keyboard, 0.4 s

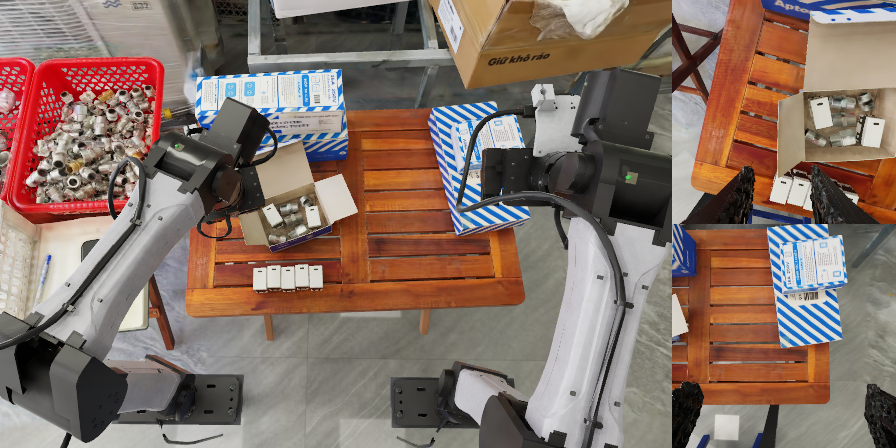R 247 584 288, -1 88 47, 100 1 1, 94. L -156 724 311, -7 96 28, 95 -1 30, 35. Camera 900, 1 94 35, 100 -1 0

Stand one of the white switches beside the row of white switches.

L> d32 f38 w5 k2 q6 x1
